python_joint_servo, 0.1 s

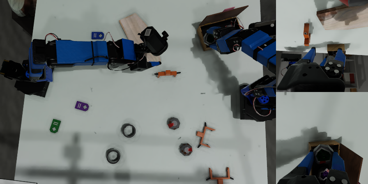R joints 56 -11 45 34 -10, 169 -186 75, 28 22 -93, 86 38 35, 35. L joints -21 28 -8 22 94, 93 -24 79, 18 -72 -67, 97 25 -1, 47. Camera -118 1 722, 16 2 -99, 12 -99 0
right.servo_j([0.977, -0.187, 0.793, 0.593, -0.180])
right.gripper.move(0.035)
left.servo_j([-0.373, 0.496, -0.145, 0.379, 1.636])
left.gripper.move(0.047)

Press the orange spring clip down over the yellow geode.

right.servo_j([0.977, -0.189, 0.794, 0.592, -0.180])
right.gripper.move(0.000)
left.servo_j([-0.361, 0.589, -0.180, 0.224, 1.630])
left.gripper.move(0.048)
